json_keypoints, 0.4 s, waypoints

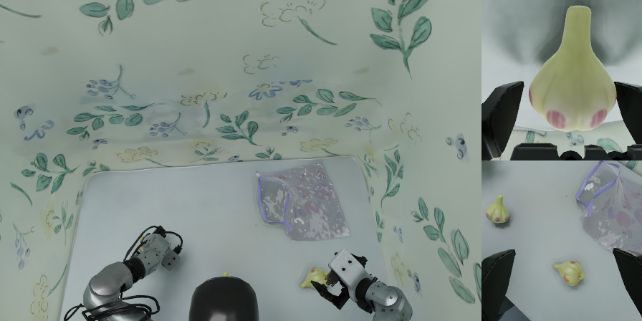R 160 -215 263, 53 47 -71, 66 -75 0, 82. L 306 265 30, 30 39 -87, -77 64 2, 74. Camera 17 -23 1070, 48 -1 -88, -4 -100 -2
{"right": {"points": [97.0, -271.8, 347.9, 126.6, -177.3, 263.1, 194.3, -253.3, 263.1]}, "left": {"points": [269.4, 219.2, 134.6, 269.4, 295.6, 30.7, 342.0, 235.3, 29.3]}}

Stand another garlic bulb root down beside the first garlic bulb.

{"right": {"points": [97.1, -271.7, 348.1, 126.7, -177.3, 263.2, 194.4, -253.3, 263.4]}, "left": {"points": [269.4, 220.4, 133.2, 273.9, 292.3, 29.0, 336.4, 241.2, 27.7]}}
